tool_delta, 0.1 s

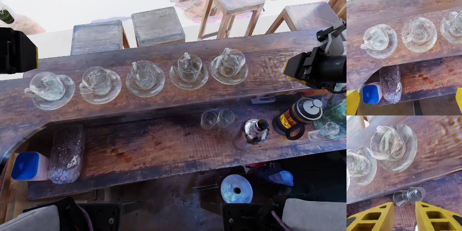R 308 396 299, -35 78 52, 88 47 -11, 21. L -295 252 214, -2 89 46, 100 2 1, 94. Camera 708, 1 92 40, 100 -1 0

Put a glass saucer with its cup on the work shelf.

R510510534517498509499
